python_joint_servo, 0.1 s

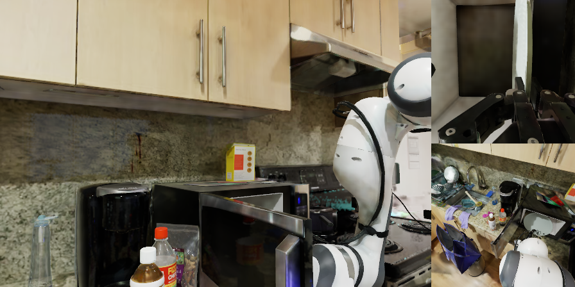R joints -31 29 14 -135 -161 101 80, 617 -267 74, 80 -60 3, 3 -2 -100, 12. Camera 316 530 390, 47 -88 5, -88 -47 -1
arm.servo_j([-0.537, 0.508, 0.249, -2.362, -2.818, 1.759, 1.405])
arm.gripper.move(0.012)

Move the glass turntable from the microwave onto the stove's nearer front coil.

arm.servo_j([-0.537, 0.498, 0.250, -2.367, -2.816, 1.761, 1.402])
arm.gripper.move(0.000)
